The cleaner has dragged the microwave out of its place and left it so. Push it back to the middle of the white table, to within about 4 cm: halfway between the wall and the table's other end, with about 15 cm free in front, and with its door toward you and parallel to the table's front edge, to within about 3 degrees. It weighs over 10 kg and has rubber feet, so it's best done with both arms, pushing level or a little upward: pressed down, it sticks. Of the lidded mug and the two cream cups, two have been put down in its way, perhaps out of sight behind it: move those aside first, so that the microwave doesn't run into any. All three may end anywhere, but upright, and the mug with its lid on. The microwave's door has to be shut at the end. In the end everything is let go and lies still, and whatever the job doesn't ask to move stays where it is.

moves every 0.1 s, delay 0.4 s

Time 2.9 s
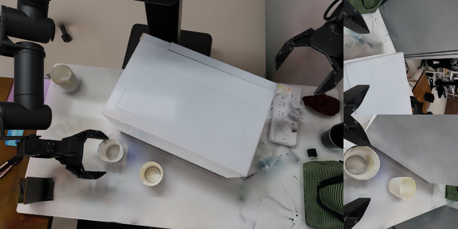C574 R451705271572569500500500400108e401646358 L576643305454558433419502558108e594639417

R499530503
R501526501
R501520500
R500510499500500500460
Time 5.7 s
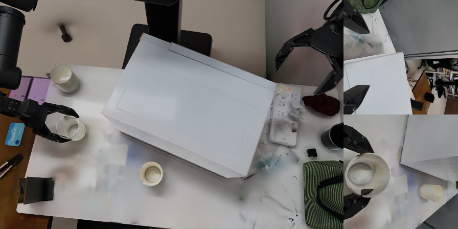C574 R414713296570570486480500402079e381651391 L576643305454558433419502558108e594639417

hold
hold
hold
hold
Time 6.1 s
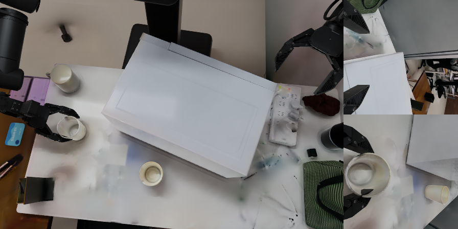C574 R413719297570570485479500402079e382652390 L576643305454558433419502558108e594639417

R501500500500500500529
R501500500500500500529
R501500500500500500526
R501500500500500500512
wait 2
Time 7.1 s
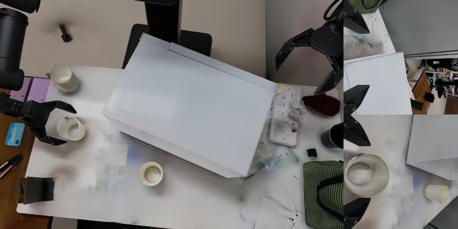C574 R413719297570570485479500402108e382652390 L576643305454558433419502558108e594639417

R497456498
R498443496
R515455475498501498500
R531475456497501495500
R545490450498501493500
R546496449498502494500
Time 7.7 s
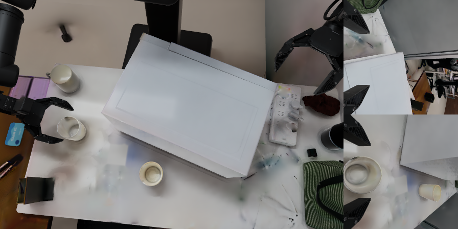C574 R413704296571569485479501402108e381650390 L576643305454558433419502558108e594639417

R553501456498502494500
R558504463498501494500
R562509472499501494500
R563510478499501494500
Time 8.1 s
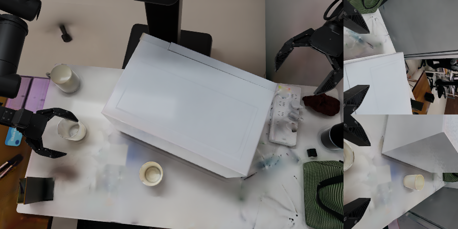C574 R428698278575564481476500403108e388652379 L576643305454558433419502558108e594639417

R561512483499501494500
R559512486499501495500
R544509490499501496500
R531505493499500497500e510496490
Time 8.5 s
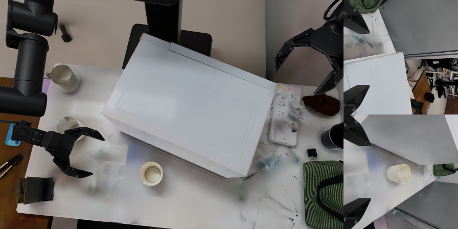C574 R449701266579558478474499404108e400654368 L576643305454558433419502558108e594639417

R512503496e500495493
R502502499
R497501499
R498500499
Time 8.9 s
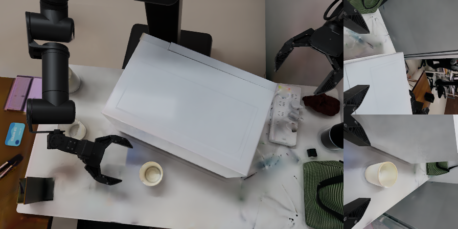C574 R470705261582551476472500404108e412656363 L576643305454558433419502558108e594639417

R498500499
R498500499
R498500499
hold
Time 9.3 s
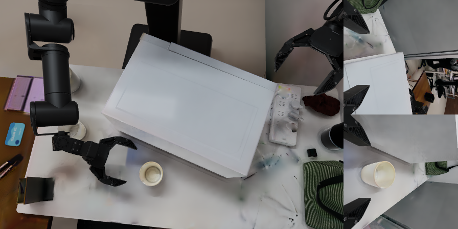C574 R472706260582551476472500404108e412654362 L576643305454558433419502558108e594639417

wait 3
R510506497
R521513494
R531517493
R533518492
R530516493
R526513494
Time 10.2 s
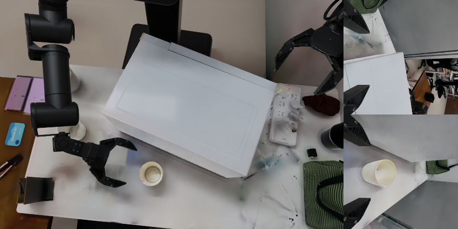C574 R473708259582552475472499404108e414654360 L576643305454558433419502558108e594639417

R514507496501500500460e512483483
R502504500501499502460
R500500500500499501460
R500501501500500500472
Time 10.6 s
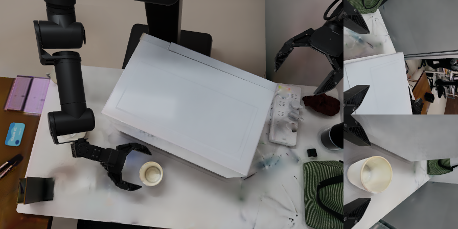C574 R485715256583550475472500404108e423649353 L576643305454558433419502558108e594639417

R501501501500500500482
R501501501500500500481
R501501501500500500481
hold
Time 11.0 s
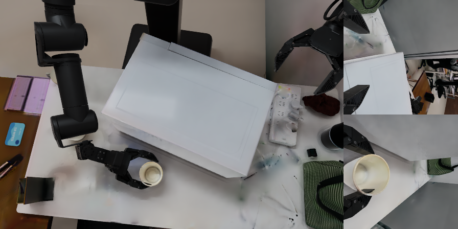C574 R487716255582551476472500404079e426646349 L576643305454558433419502558108e594639417

hold
hold
hold
R494490500
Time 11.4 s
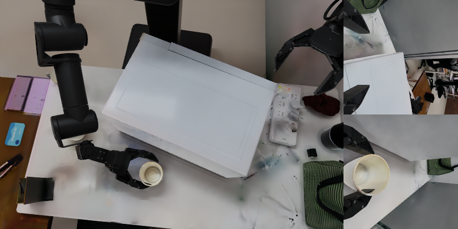C574 R488716255582551476472500404079e425646350 L576643305454558433419502558108e594639417

R488479500
R469474497499507499490
R455474493498514499490
R441486493499520500490
R437494492499522499490e464511534
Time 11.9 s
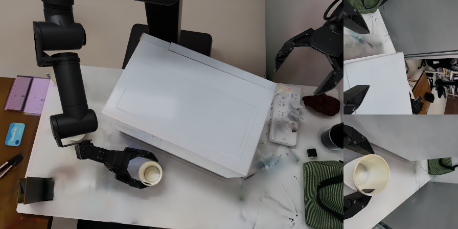C574 R486715256582552476471501404079e422648352 L576643305454558433419502558108e594639417

R435496492499522499490e471508531
R433497492500522500490
R445497491499520499490
R454501492499518500490
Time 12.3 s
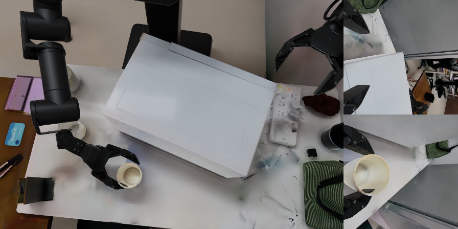C574 R466708253574552458451500413079e407655365 L576643305454558433419502558108e594639417

R472508496499511499490
R485513498499504499490
R494517498
R499516497
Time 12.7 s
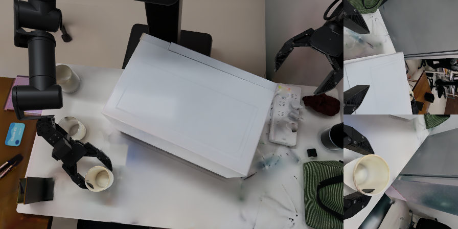C574 R441709250558552437426500432079e399658375 L576643305454558433419502558108e594639417

R503506497
R503500498
hold
hold
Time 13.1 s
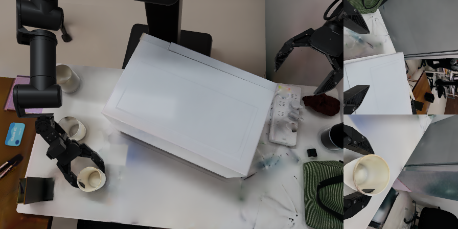C574 R434716249553552433422500438079e400659377 L576643305454558433419502558108e594639417

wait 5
R500500500500500500529 L496503510499503501460
R500500500500500500529 L492505521498507502460
R497488504500500500526 L489511538498511503460
R493476508500500500512 L485514549498515503460
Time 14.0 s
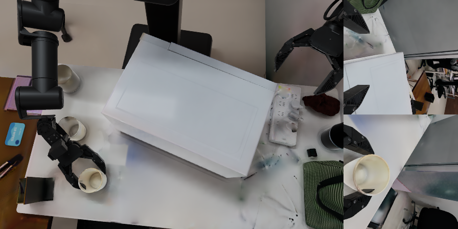C574 R435716249553551433422500438079e401659376 L576643305454558433419502558108e593639420

R487460517 L483520554498516504460
R484452526499502500500 L479522554497518505467
R486463540497513498460 L475526552496518505481
R491478552495522496460 L473529548496519505492e474485524
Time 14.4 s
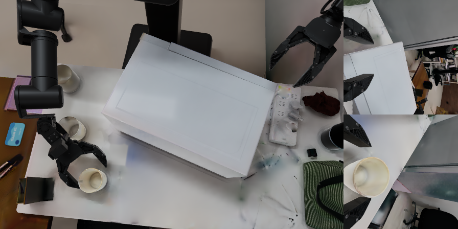C574 R435714250554552433422500437107e400659379 L571645316443554439428503570066e585639428

R499495568497523495460 L468533543497519506500e486483517
R500497572497523495460e540515592 L465538542498520506500
R503497571497524494460e551505590 L461540534497520506500
R503500569497526493466 L460540526496519506500e504503497
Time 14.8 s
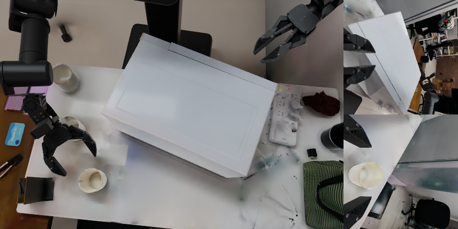C574 R430697261545548425415499448096e395661395 L561653337425547454450505587029e569638441

R507501564497525494480 L458540523496518506500e512502494
R512504562498524494492 L458543527498519506500
R520504546498519494500e525479542 L459535519498517506500
R525505532499514495500e510486522 L461527509497515505500e517511483
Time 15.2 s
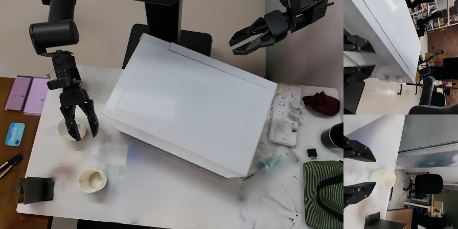C574 R429694287519541411402503481042e409665428 L547668353412540476477508597028e564637444

R526503512500505498500 L466516502497509503500e520500490
R526502500 L470510501500504501500
R512498496 L474505498
R504498497e479504490 L477500494e512494498
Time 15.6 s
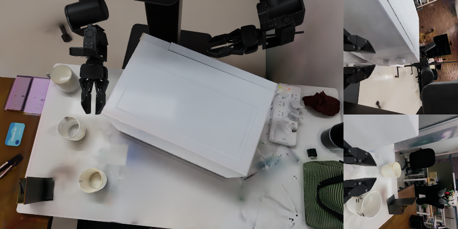C574 R434694307492535407401510512029e426658450 L530683361406533497501512599028e566641440

R502499498e474505489 L486498492e523490494
R506497495 L493499497
R510496496499499499500 L496497495500500500500
R510495497499499499500 L496494492499499501500e515493496
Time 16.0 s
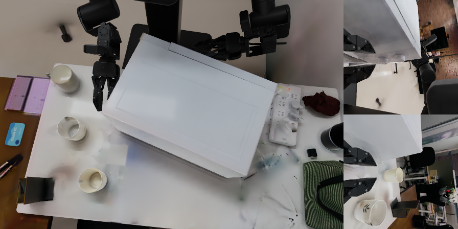C574 R442695309490536407402512515029e427659450 L519687360405531501506513599028e571642437

R509495497499498499500e486503491 L497494492498498501500e518491495
R507495497499498498500e482503490 L498494494
R508494496498498499500 L497494494
R509494496 L497493493498499502500
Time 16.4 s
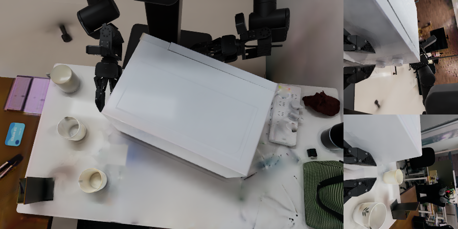C574 R444694307491536407402512514029e422660447 L516687358405531501505513599028e576640435

R509494497499498498500 L497492492498498502500
R510494497499497497500e491502494 L497492492498498502500e508496496
R511494498499497497500e490501494 L497493492498498502500e508496496
R509494498498497499500 L497493493497498502500
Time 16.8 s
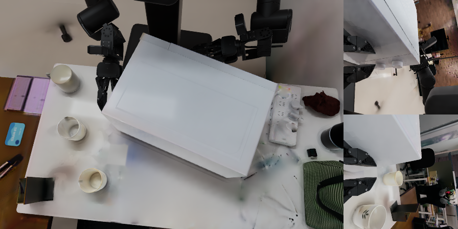C574 R446694307492536407402512514027e418661445 L516686357405532501505513599026e581638434

R509494498498498498500 L497493492497498502500
R509494498499498498500 L497493492498498502500
R509494498499498498500 L497493492498498502500
R509494498499498498500 L497493492498498502500
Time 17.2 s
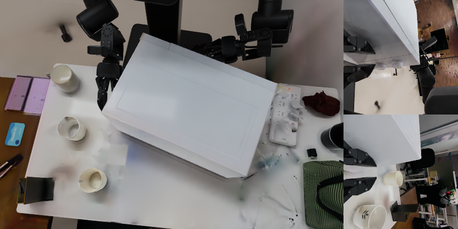C574 R446694307492536407402513513025e416661444 L516686357405532501505513599025e582637433

R509494498499498498500 L497494492498498502500
R509494498499498498500 L497494492498498502500
R509494498498498498500 L497493492498498502500
R509494498498498497500 L497493492498498502500
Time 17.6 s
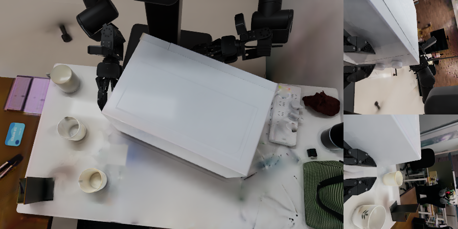C574 R446694307492536407402512513025e415661444 L516686357405532501505513599024e582636434

R509494498499498497500 L497494492498498502500
R509494498499498498500 L497494492498498502500
R509494498499498498500 L497493492498498502500
R509494498499498498500 L497493492498498502500
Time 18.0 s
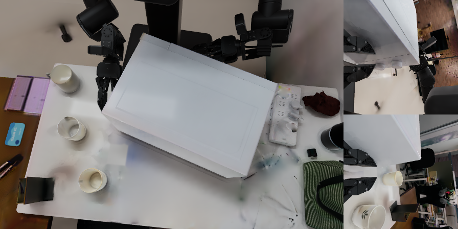C574 R446694307492536407402512514025e415661444 L516686357405532501505513599024e582636434

R509494498498498498500 L497494492498498502500
R509494498498498498500 L497494492498498502500
R509494498499498498500 L497493492498498502500
R509494498499497498500 L497493492498498502500
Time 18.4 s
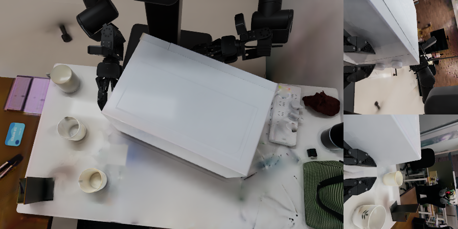C574 R446694307492536407402512513025e415661444 L516686357405532501505513599024e582636434

R509494498499497497500 L497494492498498502500
R509494498499498497500 L497494492498498502500
R509494499498498498500 L497493492498498502500
R509494499498498498500 L497493492498498502500
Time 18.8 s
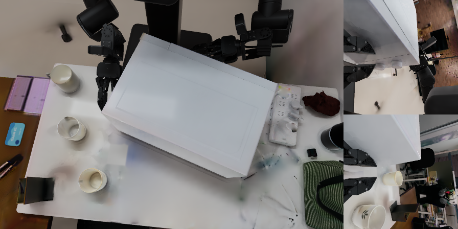C574 R446694307492536407402512513025e415661444 L516686357405532501505513599024e582636434

R509494498499498498500 L497494492498498502500
R509494498499498498500 L497494492498498502500
R509494498499498498500 L497493492498498502500
R509494499499498498500 L497493492498498502500
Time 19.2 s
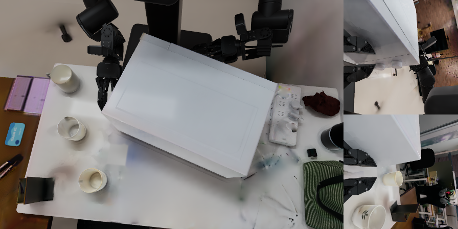C574 R446694307492536407402512513025e415661444 L516686357405532501505513599024e582636434

R509494498498498498500 L497494492498498502500
R509494498498498497500 L497494492498498502500
R509494499499498497500 L497493492498498502500
R509494499499498498500 L497493492498498502500
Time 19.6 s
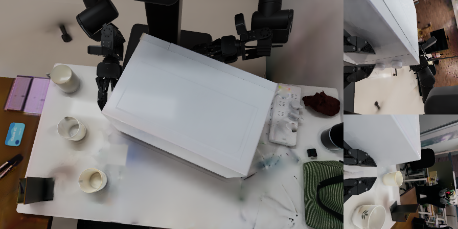C574 R446694307492536407402512513025e415661444 L516686357405532501505513599024e582636434

R509494498499498498500 L497494492498498502500
R509494498499498498500 L497494492498498502500
R509494498499498498500 L497493492498498502500
R509494498498498498500 L497493492498498502500
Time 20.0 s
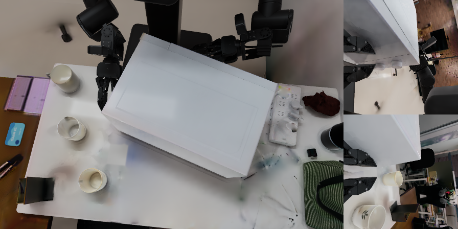C574 R446694307492536407402512513025e415661444 L516686357405532501505513599024e582636434

R509494498498498497500 L497494492498498502500
R509494498499498497500 L497494492498498502500
R509494498499498498500 L497493492498498502500
R509494498499498498500 L497493492498498502500
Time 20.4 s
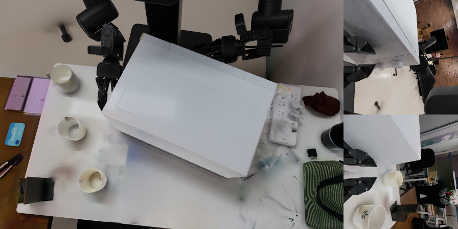C574 R446694307492536407402512513025e415661444 L516686357405532501505513599024e582636434

R509494498499498498500 L497494492498498502500
R509494498499498498500 L497494492498498502500
R509494498498498498500 L497493492498498502500
R509494498498498497500 L497493492498498502500
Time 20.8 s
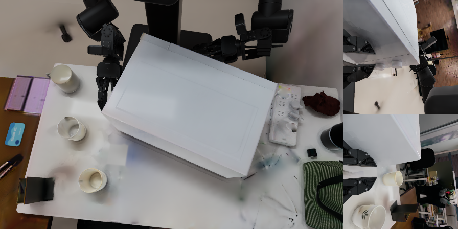C574 R446694307492536407402512513025e415661444 L516686357405532500505513599024e582636434

R509494498499498497500 L497494492498498502500
R509494498499497498500 L497494492498498502500
R509494498499497498500 L497493492498498502500
R509494498499498498500 L497493492498498502500
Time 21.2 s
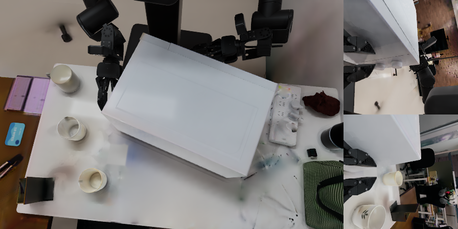C574 R446694307492536407402512514025e415661444 L516686357405532500505513599024e582636434

R509494498498498498500 L497494492498498502500
R509494498498498498500 L497494492498498502500
R509494499499498498500 L497493492498498502500
R509494499499498498500 L497493492498498502500
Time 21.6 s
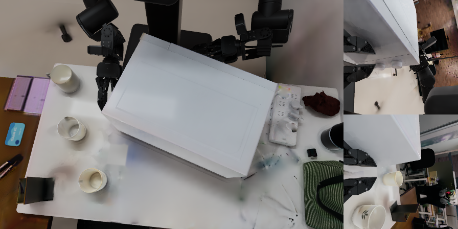C574 R446694307492536407402512513025e415661444 L516686357405532500505513599024e582636434

R509494498499498497500 L497494492498498502500
R509494498499498497500 L497494492498498502500
R509494498499498498500 L497493492498498502500
R512494498498497498500 L497492489498498502500
